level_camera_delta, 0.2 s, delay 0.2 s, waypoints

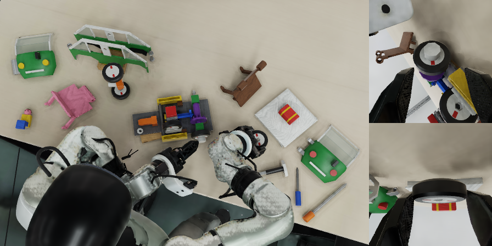R 186 888 236, 59 74 32, -49 1 87, 52. L 9 879 213, 61 51 60, -59 80 -8, 52. Camera 928, 0 95 30, 100 0 0

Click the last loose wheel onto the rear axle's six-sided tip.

R500501500499499500459 L504495499502501496499
